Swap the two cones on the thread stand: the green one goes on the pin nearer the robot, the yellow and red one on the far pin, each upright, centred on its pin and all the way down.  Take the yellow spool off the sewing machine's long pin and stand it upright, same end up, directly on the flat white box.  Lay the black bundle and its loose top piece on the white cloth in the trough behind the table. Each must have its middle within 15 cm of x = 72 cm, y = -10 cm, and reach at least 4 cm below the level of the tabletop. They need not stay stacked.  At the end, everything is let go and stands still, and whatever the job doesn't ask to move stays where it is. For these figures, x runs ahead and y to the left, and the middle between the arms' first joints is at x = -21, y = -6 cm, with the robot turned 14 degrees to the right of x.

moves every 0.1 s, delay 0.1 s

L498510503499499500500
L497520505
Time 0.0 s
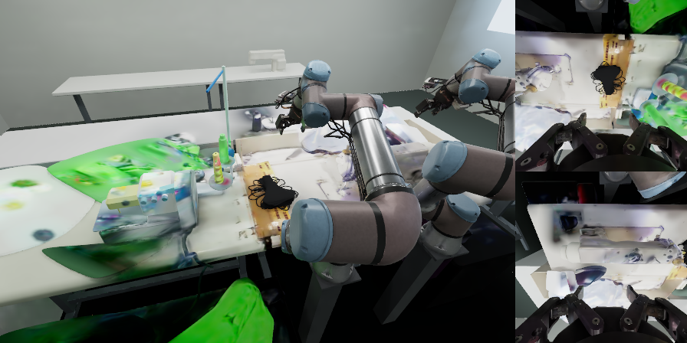C538 R688622511490588546403501478087 L535623475486589544403498475088

L493543511497497498500
L489564516495495498500
L486582521494494497500
L484594524493493497500
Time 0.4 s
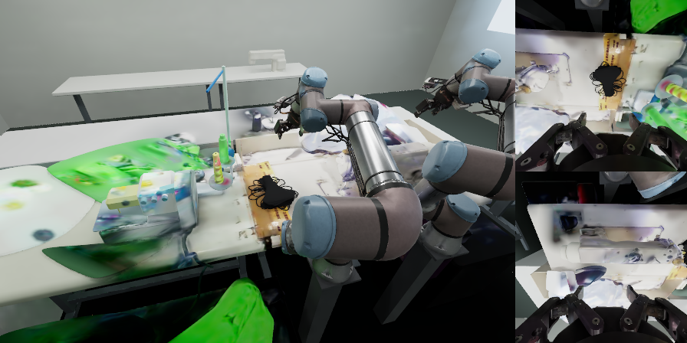C538 R688622511490588546403501478087 L534632478486590542404498473088

L483601525492492496500
L483605525492492496500
L483606525492492496500
L482607525492492496500
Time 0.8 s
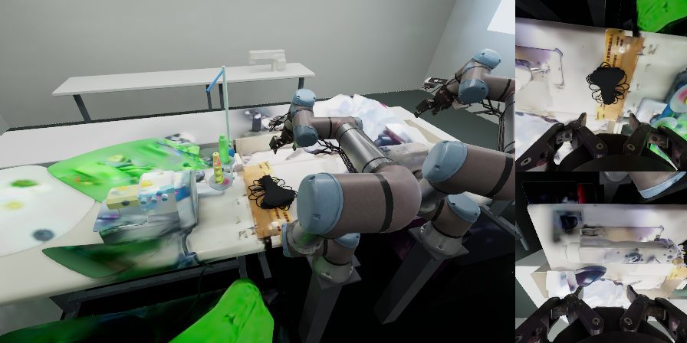C538 R688622511490588546403501478087 L530655484487592536405499468088

L482606525492492496500
L482605524492492496500
L484595522492492497500
L486585519493493497500
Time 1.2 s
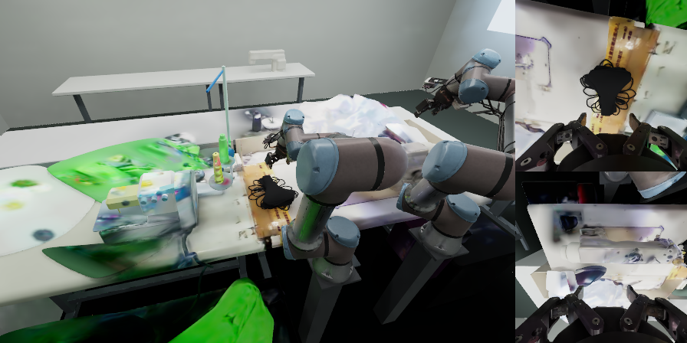C538 R688622511490588546403501478087 L526680491487595529408499462088

L490565514495495498500
L492548510496496498500
L495530506498498499500
L497518503
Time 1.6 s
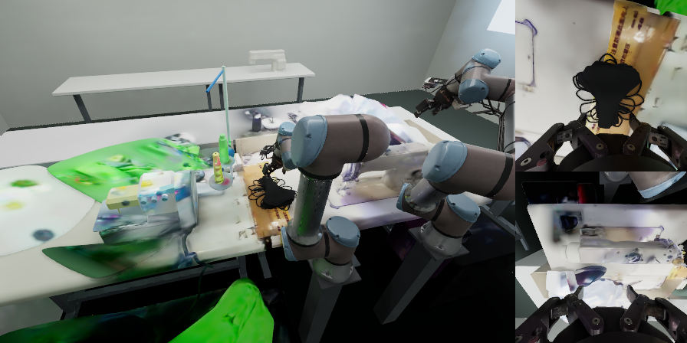C538 R688622511490588546403501478087 L523697495488596524410499457088

L498510501
L499505500
L499503500
hold
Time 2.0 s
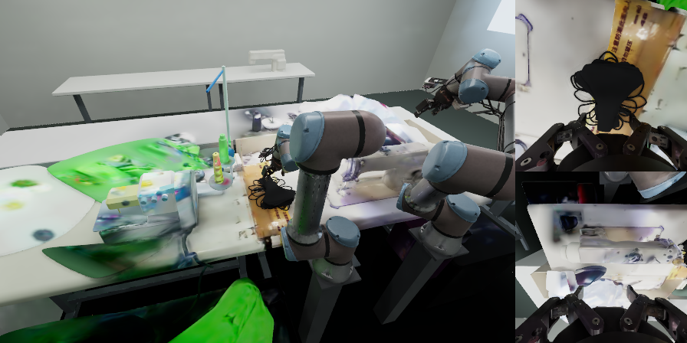C538 R688622511490588546403501478087 L522700496488597523410499457088

hold
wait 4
L497512503
L494525506
L491538509500500499500
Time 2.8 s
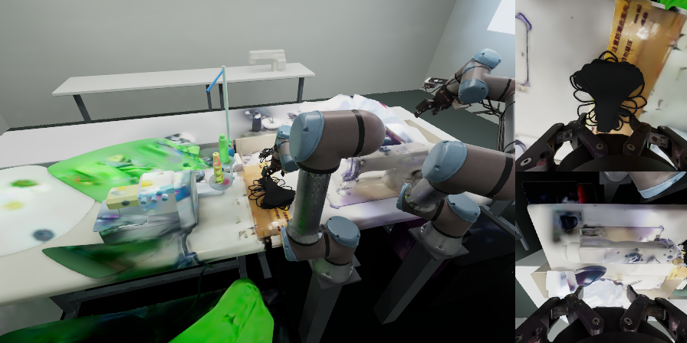C538 R688622511490588546403501478087 L522701496488597523410499457088

L489547511
L490550511
L492550511
L493546510
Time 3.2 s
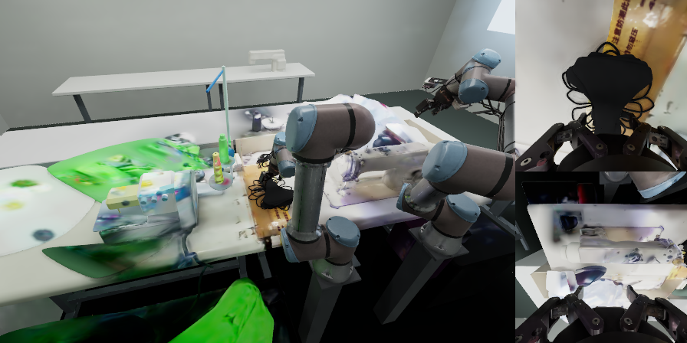C538 R688622511490588546403501478087 L520711498489597523410500457088

L495541509
L496530507500500500460
L498519504500500500460
L499511503500500500460
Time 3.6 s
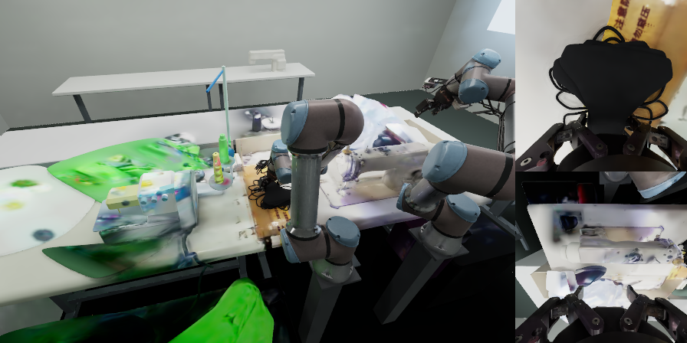C538 R688622511490588546403501478087 L518721500489597523410500457088

L500505501
L500502501500500500460
L500502499500500500460
L500499498500500500460
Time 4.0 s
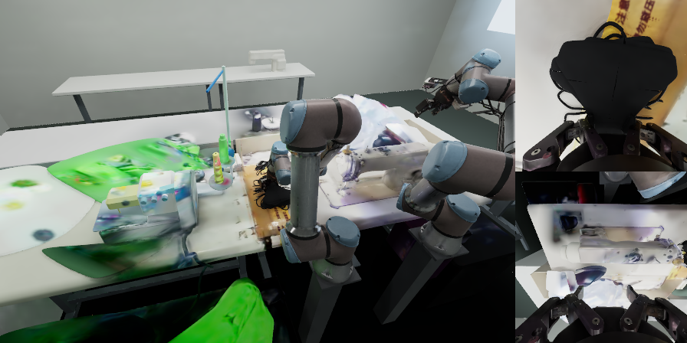C538 R688622511490588546403501478087 L518723501489597523410500457066

L500499498500500500460
L500499498500500500460
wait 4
L500486499
L500472499
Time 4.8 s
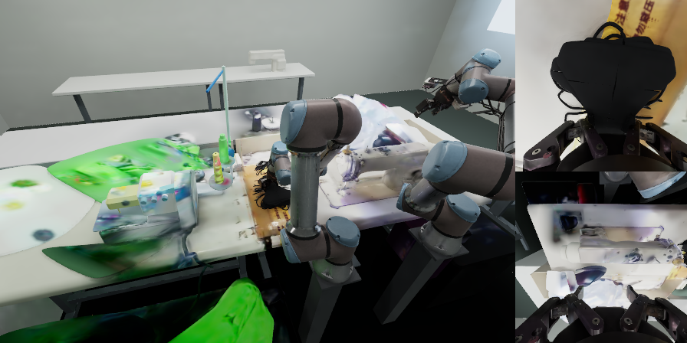C538 R688622511490588546403501478087 L518722501489597524410500457065

L501452501
L501435504
L503422509
L505413512
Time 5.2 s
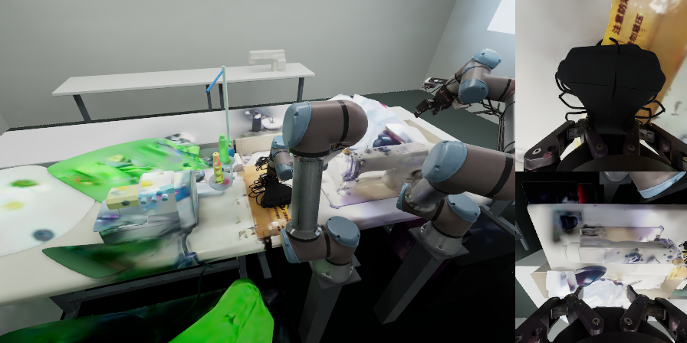C538 R688622511490588546403501478087 L518713500489597523410500457064

L508410518
L510408522
L509421520500500500460
L508435518500500500460
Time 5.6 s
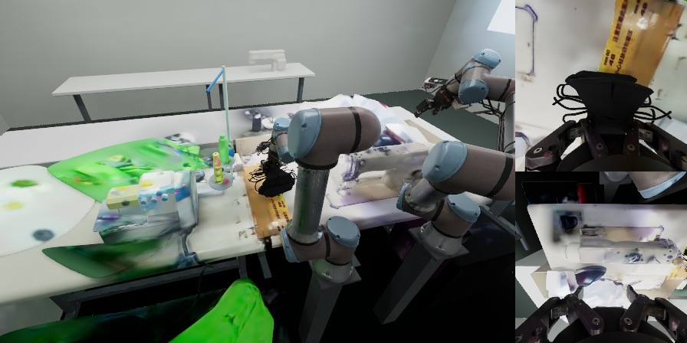C538 R688622511490588546403501478087 L520693504489597523410500457061

L506455512500500500460
L504472508500500500460
L503483505
L502490503
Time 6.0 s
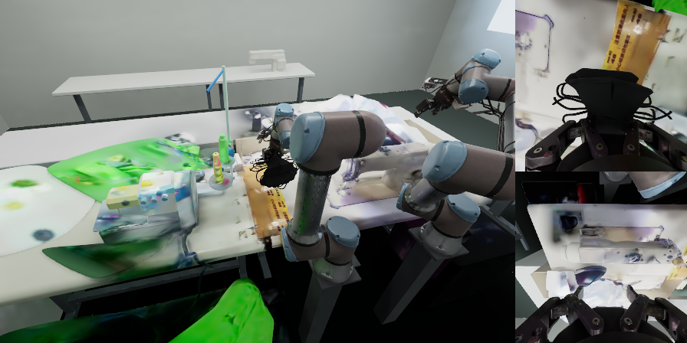C538 R688622511490588546403501478087 L521682507489597522410500457061

L501494503
L501496502
L500497502
L500498501
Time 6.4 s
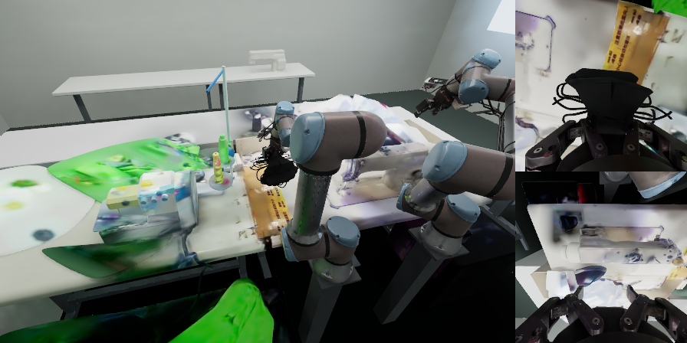C538 R688622511490588546403501478087 L521680508489597522410500457061

hold
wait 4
L501501512
L502501523500502500490
L505501550500504500490
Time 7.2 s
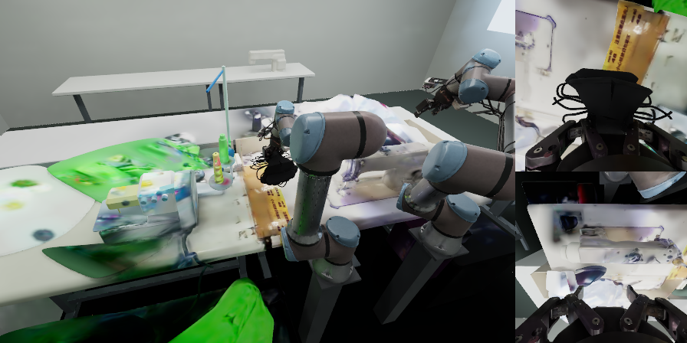C538 R688622511490588546403501478087 L521679508489597523410500457061

L507502573500506500490
L509502593500508500490
L511502606500509500490
L512503613500510500490
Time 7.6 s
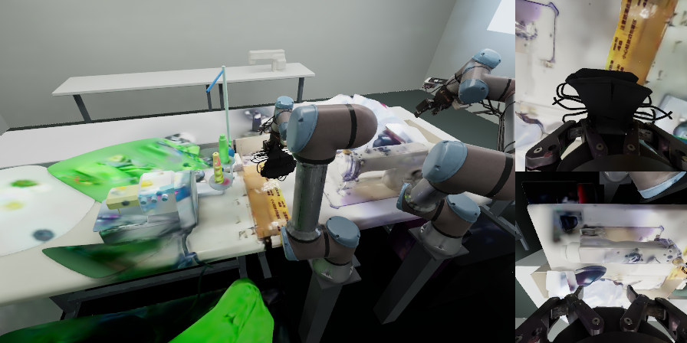C538 R688622511490588546403501478087 L523679524490597524408500460061

L512503617500510500490
L513504618500510500490
L513504619500510500490
L513506619500511500490
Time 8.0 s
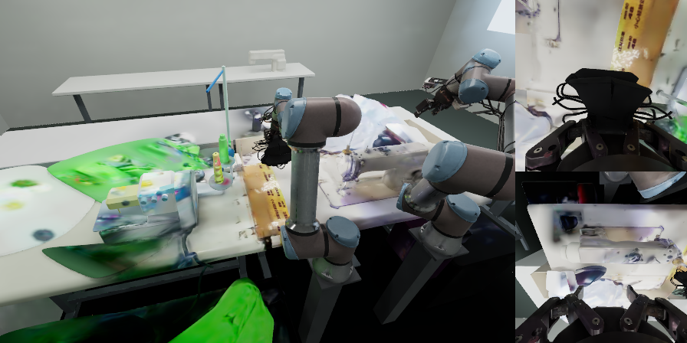C538 R688622511490588546403501478087 L525679551492597525405500468061

L513509619500511500490
L513519615500510500490
L513529611500508500490
L513547599499506500490
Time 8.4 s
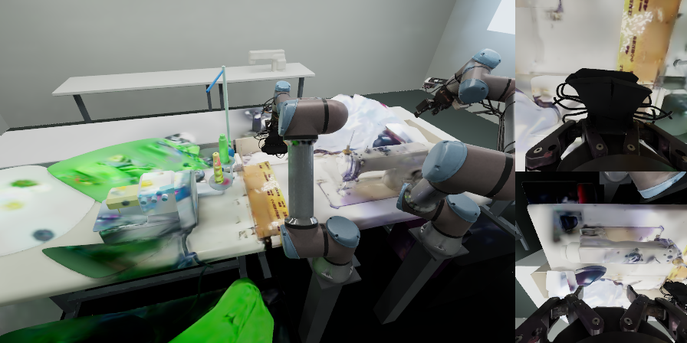C538 R688622511490588546403501478087 L528681580494596526403500476061

L513563589499504500490
L511574572
L510581558
L507584542
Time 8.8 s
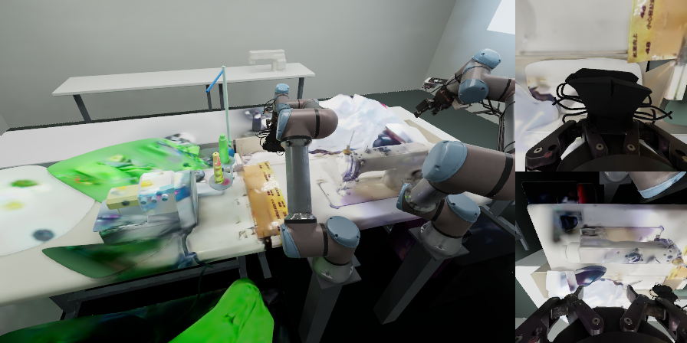C538 R688622511490588546403501478087 L531693602495597526402500480061

L505584531
L503583522
L502582516
L501574512
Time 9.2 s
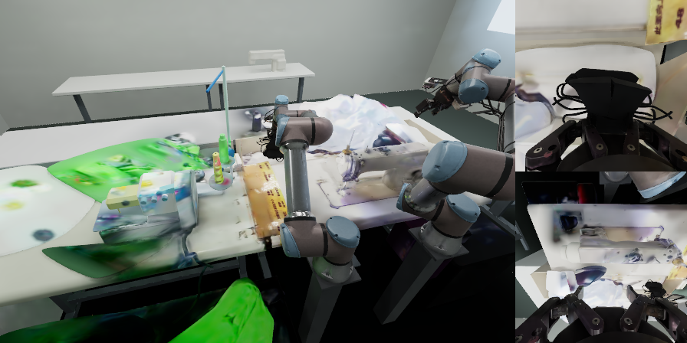C538 R688622511490588546403501478087 L533713611495597525402500480061

L501567510
L500561509
L500556509
L499551508
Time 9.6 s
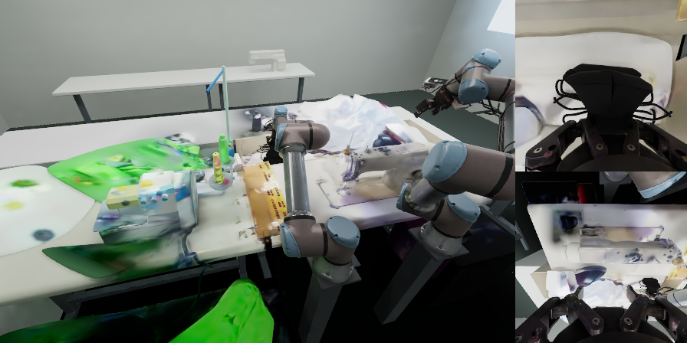C538 R688622511490588546403501478087 L533729614495597525402500481061

L499545508
L499533506
L499523503
L499514502
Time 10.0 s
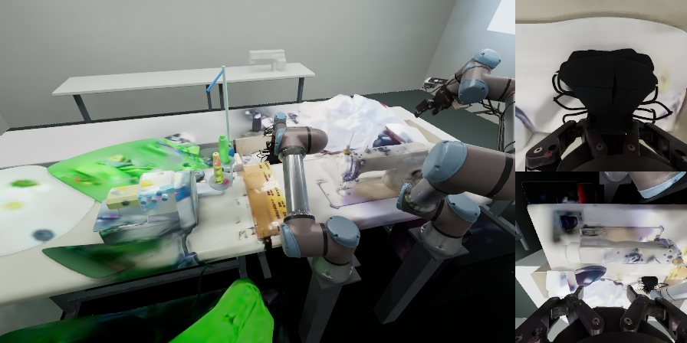C538 R688622511490588546403501478087 L533739616495597525402500481061

L499508500
L499505500
L499504499
L499503499
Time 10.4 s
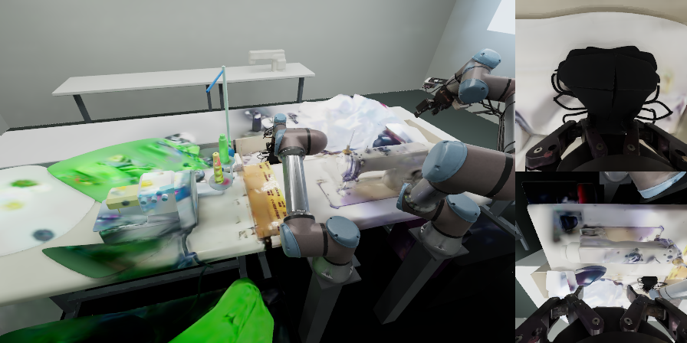C538 R688622511490588546403501478087 L533741616495597525402500481061

L500502499
L500501500
L500501500
L500500500500500500528
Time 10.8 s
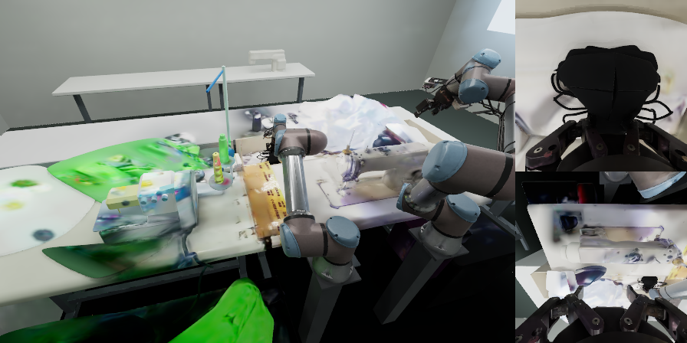C538 R688622511490588546403501478087 L533742616495597525402500481061

L500499500500500500528
L500499500500500500528
L500499500500500500528
L500486498500500500527
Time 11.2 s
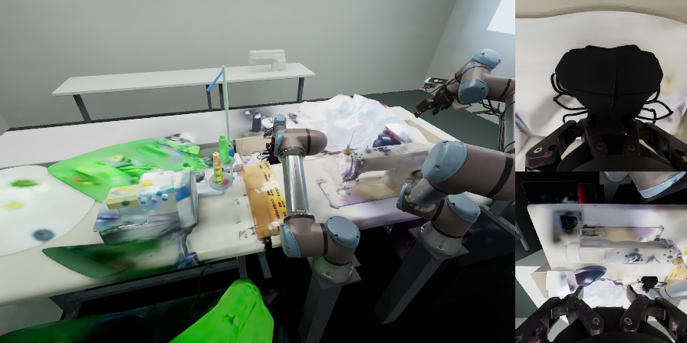C538 R688622511490588546403501478087 L533742616495597525402500481068

L500473496500500500512
L501450493
L501429490
L502416485
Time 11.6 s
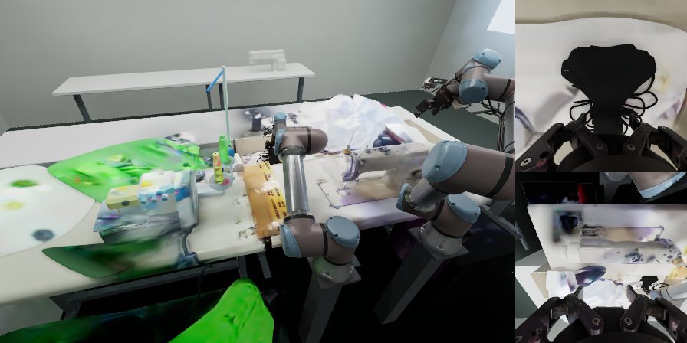C538 R688622511490588546403501478087 L533737615495597525402500481088

L502407482
L505405470503503500500
L508405460505506500500
L512409444508510500491
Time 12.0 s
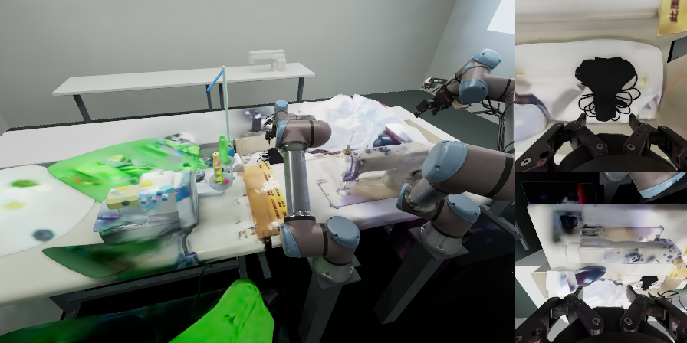C538 R688622511490588546403501478087 L533716611495597525402500481088

L515414432511514500491
L517418423513516500486
L519421417514518500486
L520423414514519500486
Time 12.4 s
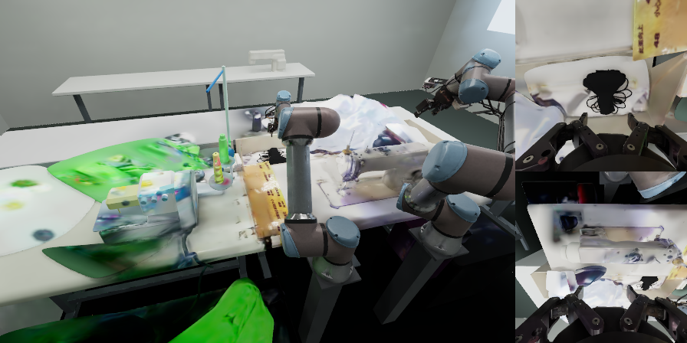C538 R688622511490588546403501478087 L536695597498594533400501491081

L521424412515519500489
L524428410515519500487
L528430408515519500489
L534436407515520499487
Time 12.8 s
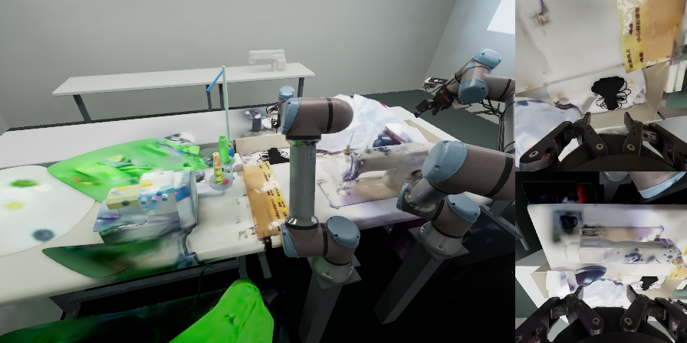C538 R688622511490588546403501478087 L540676576504590544400502507070

L540441406515520498490
L549449406515520497490
L554455406514519496492
L561462406514519495491
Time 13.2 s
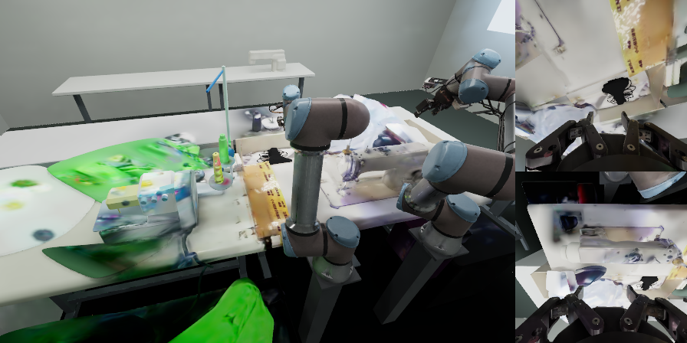C538 R688622511490588546403501478087 L549661554514583554403501523060

L566468407513519495493
L569473408513519494491
L572476408513519494493
L573478408513519494491
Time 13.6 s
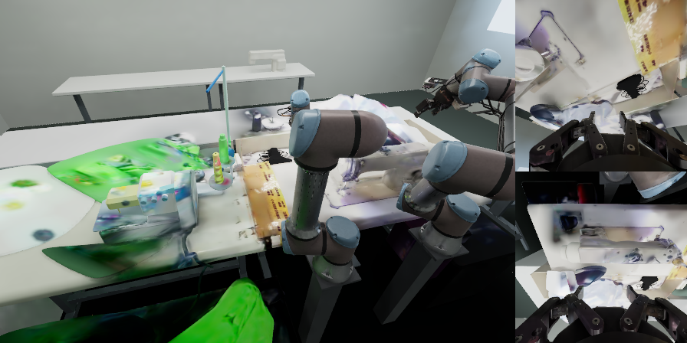C538 R688622511490588546403501478087 L564653532526576559408502538053

L573479408513518494492
L572482412512518494492
L571484417512517494493
L567493432509514495494
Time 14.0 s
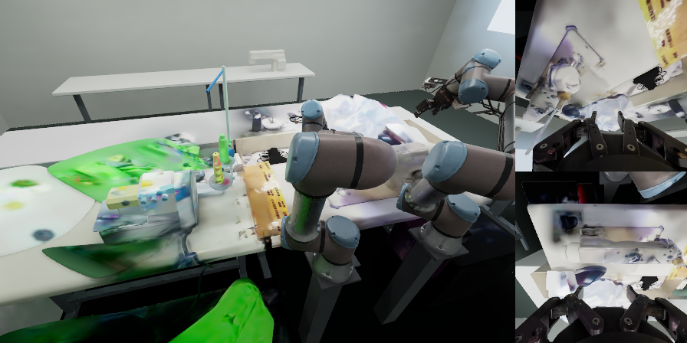C538 R688622511490588546403501478087 L582647510539568562415501552045

L563500446507510496500
L553507463504507498500
L546511476502504499500
L532510486
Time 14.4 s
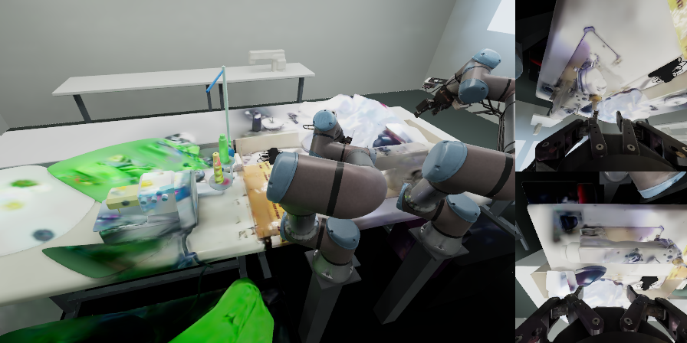C538 R688622511490588546403501478087 L597646496547563562420500560041

L520507492
L511505495
L505503497
L503502498
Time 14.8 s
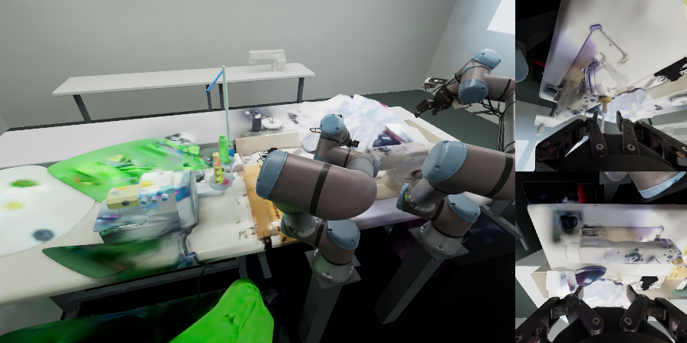C538 R688622511490588546403501478087 L603648494548562562421500561041

L501501499
hold
hold
hold
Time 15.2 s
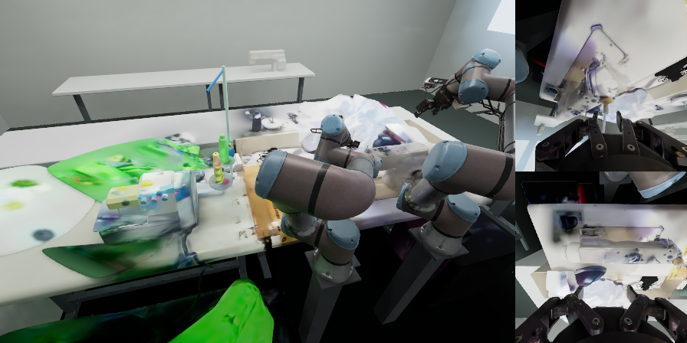C538 R688622511490588546403501478087 L604649494548562562421500561041

hold
L505506506
L510511512
L516519520500500500490
L520526525500500500490
L520526526500500500484
L519526525500500500484
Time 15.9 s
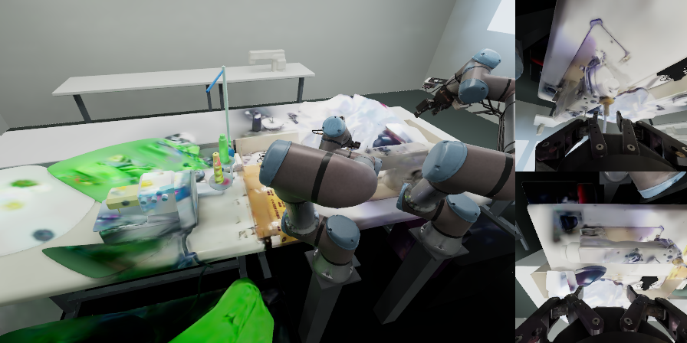C538 R688622511490588546403501478087 L607652497548562562421500561038

L514519518500500500490
L509513512500500500494
L505507507
L502504503
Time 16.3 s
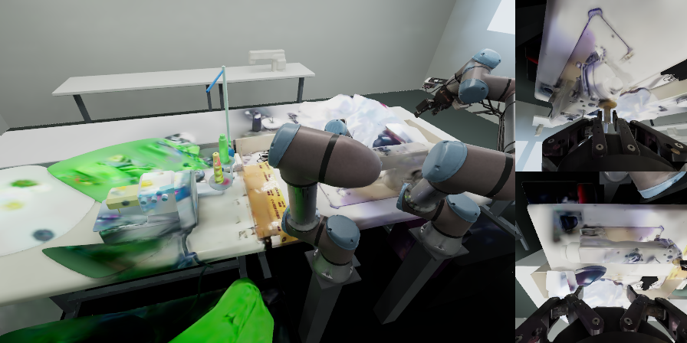C538 R688622511490588546403501478087 L610657502548562562421500561024

L501502502
hold
L500501501500500500476
L500500500500500500476
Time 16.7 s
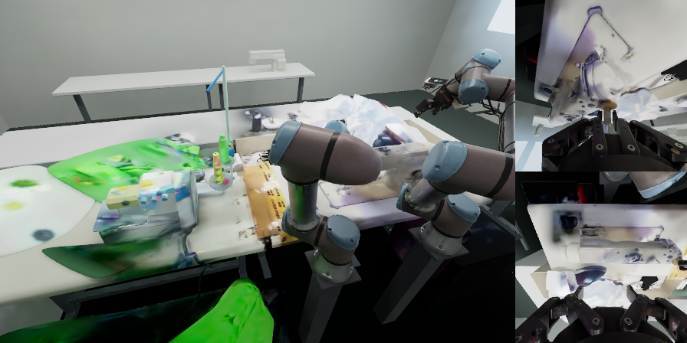C538 R688622511490588546403501478087 L611658503548562562421500561024

L500500500500500500476
hold
L500499500500500500485
L500499500500500500488
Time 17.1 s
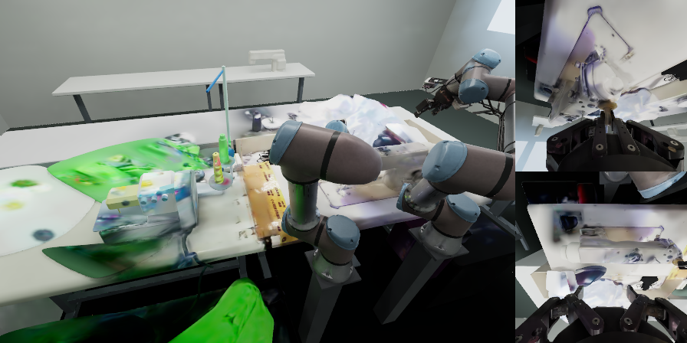C538 R688622511490588546403501478087 L611658503548562562421500561013

L500499500500500500488
L500499500500500500488
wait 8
L500498500
L501497501
L501490501
L501484501
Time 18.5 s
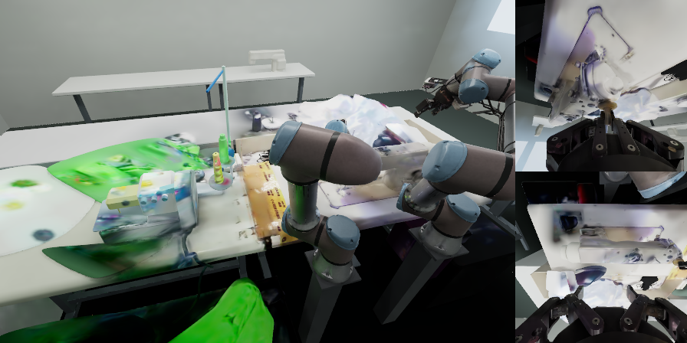C538 R688622511490588546403501478087 L611657503548562562421500561013

L500476500
L500469500
L500463500
L500459500
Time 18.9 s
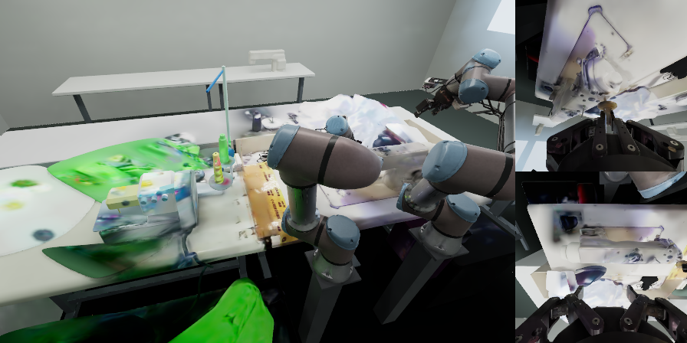C538 R688622511490588546403501478087 L611652503548562562421500561013

L500457500
L500455500
L500455500
L500454500
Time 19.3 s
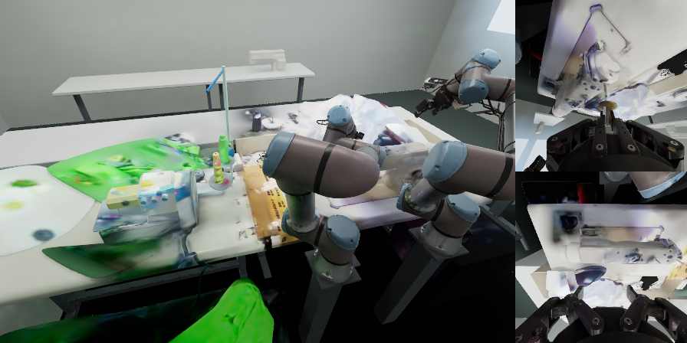C538 R688622511490588546403501478087 L611642503548562562421500561013

L500447500
L500440500
L500443499
L500448499
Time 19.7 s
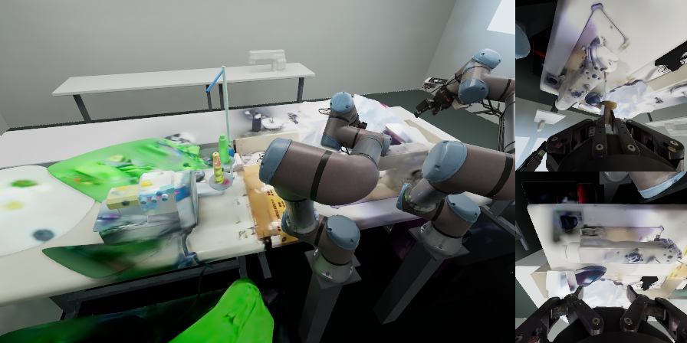C538 R688622511490588546403501478087 L611630503548562562421500561013

L500463499
L500477499
L500487500
L500494500
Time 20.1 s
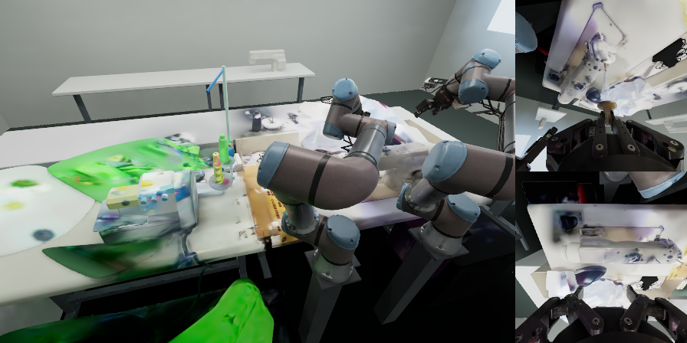C538 R688622511490588546403501478087 L611620503548562562421500561013

L500498500
hold
hold
hold
